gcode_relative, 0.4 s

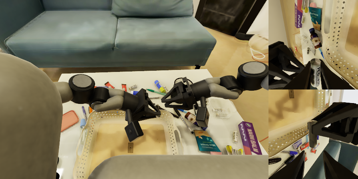R 348 -52 163, 1 85 -53, 0 53 85, 29. L 314 -16 145, 0 -85 -53, -1 53 -85, 14. Base. Camera 65 61 521, 69 -1 -72, 0 -100 1

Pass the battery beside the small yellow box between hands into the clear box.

T1 G91 G1 X-2.8 Y20.5 Z-17.4 A0.0 B0.1 C0.0 S29.9
T2 G91 G1 X0.0 Y0.0 Z0.0 A0.0 B0.0 C0.0 S0.0
